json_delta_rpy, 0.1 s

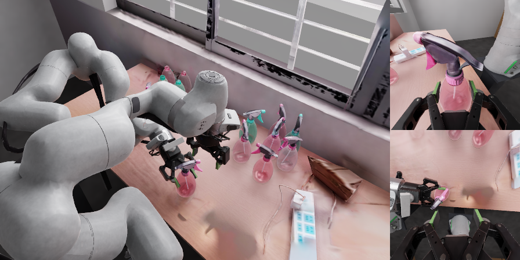R 311 -248 278, 0 0 -100, 13 -99 0, 87. L 282 -180 109, -22 -91 -35, -97 23 1, 71. Camera -140 -617 1049, 50 47 -73, 69 -73 0

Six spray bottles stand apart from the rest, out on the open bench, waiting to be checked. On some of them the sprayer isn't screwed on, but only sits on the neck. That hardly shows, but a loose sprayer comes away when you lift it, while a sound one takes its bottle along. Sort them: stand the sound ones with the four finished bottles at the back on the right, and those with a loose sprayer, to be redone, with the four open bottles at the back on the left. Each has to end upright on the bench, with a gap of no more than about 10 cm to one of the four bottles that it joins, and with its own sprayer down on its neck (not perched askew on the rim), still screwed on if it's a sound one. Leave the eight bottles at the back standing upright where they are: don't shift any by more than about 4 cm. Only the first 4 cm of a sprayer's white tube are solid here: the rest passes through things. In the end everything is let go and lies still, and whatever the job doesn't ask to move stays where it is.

{"left": {"position": {"x": 6.3, "y": 23.7, "z": 0.6}, "rotation": {"roll": 0.0, "pitch": -0.1, "yaw": 0.6}, "grip": 0.35}}
